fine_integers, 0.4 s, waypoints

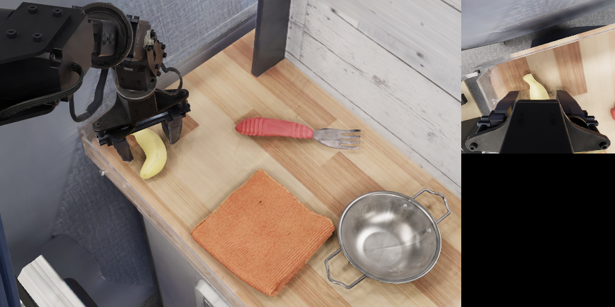R 232 188 18, 1 2 -100, 97 -26 1, 42. Camera 36 -176 605, 36 42 -84, 76 -65 0
23208,18836,1777,-24852,-19129,-340,4193

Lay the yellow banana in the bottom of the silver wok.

23209,18722,945,-24944,-19031,-185,0
